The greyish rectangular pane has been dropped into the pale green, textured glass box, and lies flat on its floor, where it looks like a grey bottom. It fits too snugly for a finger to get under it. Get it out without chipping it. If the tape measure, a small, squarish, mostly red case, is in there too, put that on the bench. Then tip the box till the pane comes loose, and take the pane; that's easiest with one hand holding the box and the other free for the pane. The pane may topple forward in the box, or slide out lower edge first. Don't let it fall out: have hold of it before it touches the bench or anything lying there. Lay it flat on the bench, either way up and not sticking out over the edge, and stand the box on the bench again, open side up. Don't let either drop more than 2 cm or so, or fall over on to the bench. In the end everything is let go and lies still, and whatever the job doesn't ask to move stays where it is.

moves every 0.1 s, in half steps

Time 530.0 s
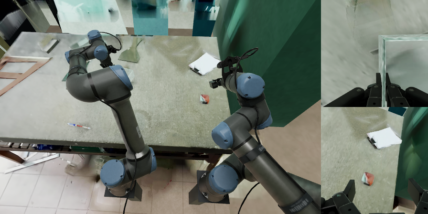C557 R574660396503567574594473521077 L416735474512599495592487464006

R434508545532468472500 L565448479497438488495
R434506541533468474495 L564448477499440486495
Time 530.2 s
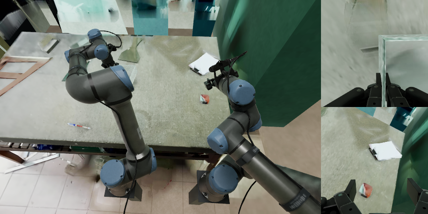C557 R568661400501559581589462526075 L422731472516599497597483482006

R434508541532468472500 L565448479498440484495
R434508539532468472495 L566450476501442480495
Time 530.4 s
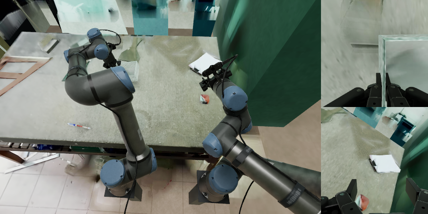C557 R562661403497550586582452531072 L427727470522598500598478501006

R433510537532468472500 L566448476503440480495
R431508533532468472495 L566450476508442476495
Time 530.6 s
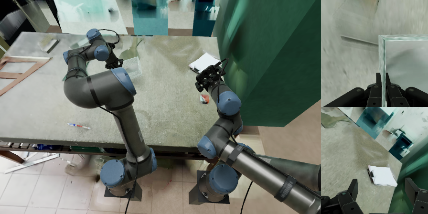C557 R556662407492541591574442533070 L434722468528596506594471519006

R431510533532468472500 L565450474509442473495
R432508529532468472495 L567452474512446471495
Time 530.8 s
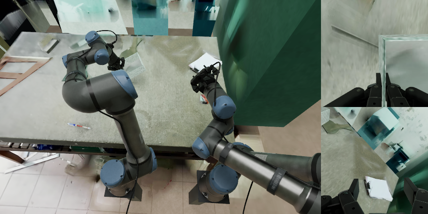C557 R550663410485532593565432534067 L440718465535593514586462535006

R431510527532468472500 L568450471514446471495
R432510524532468472495 L568454471519448471495
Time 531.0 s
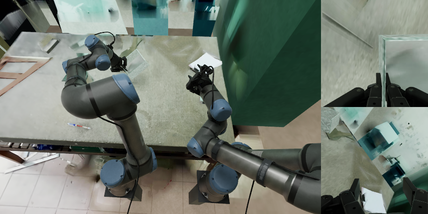C557 R545663412480526594558426533065 L444715463539590522578456544006

R432512524532468472500 L570456470522450470495
R433512520532468472494 L571458472527454470495
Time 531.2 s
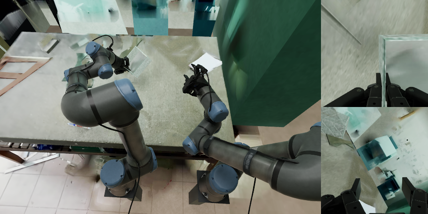C557 R537664414470516594545416529062 L452711460543582538562443554006

R432510518532468472500 L572458470531454469495
R433510516532468472495 L572460470535458469495
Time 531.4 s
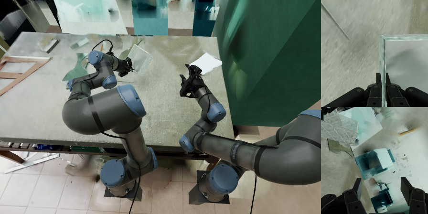C557 R531665416462510592535409524059 L459707457544573552548432555006

R430508514532468472500 L576462468538458470495
R432508512532468472500 L576466470543464472495
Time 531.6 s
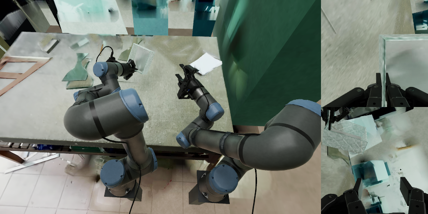C557 R524666417453504588524405518057 L465704454542562566534421552006

R431508510532468472500 L578470469545466474495
R433508509532468472495 L576474470548472475495
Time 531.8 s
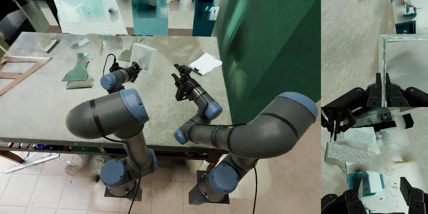C557 R518667418444500583514402510057 L473701452539547579523412542006

R430508508532468472495 L576480470550474474495
R438508505529472476492 L568486476547480477495
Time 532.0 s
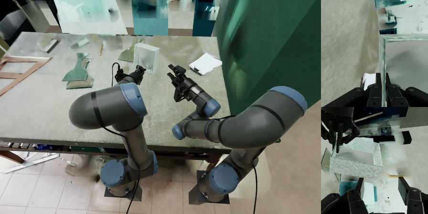C557 R513667418438498578507400503052 L478700450537535586515406532006

R444508505526474479500 L562490478544484481495
R461506505518482486495 L544494485532490488495
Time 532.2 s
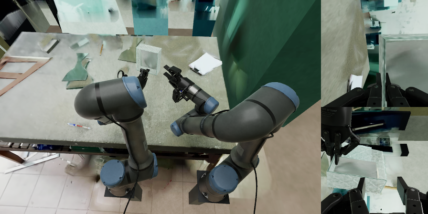C557 R507668419430496571499400493049 L485699447533517593506401516006

R474502504512488491500 L530498488520494492495
R490500502505496496500 L511500496509496496495
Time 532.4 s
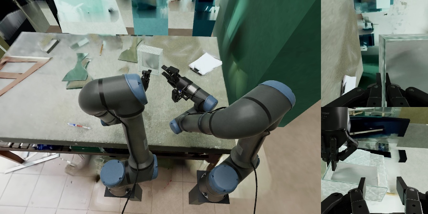C557 R505668419428495569497401490047 L486699446532512594504401512006

L506498498
hold
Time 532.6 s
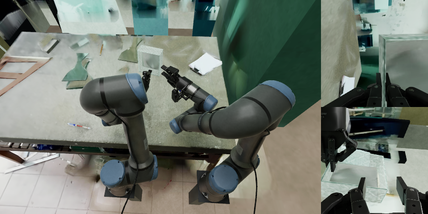C557 R504668419427495568497401489047 L487699446531510594503401510006

hold
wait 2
R494500507
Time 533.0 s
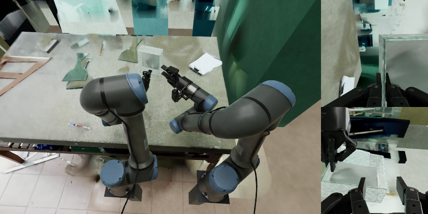C557 R504668419427495569497401489047 L487699446531510594503401510006

R487500511 L501498502
R472498526 L501500502506500498495
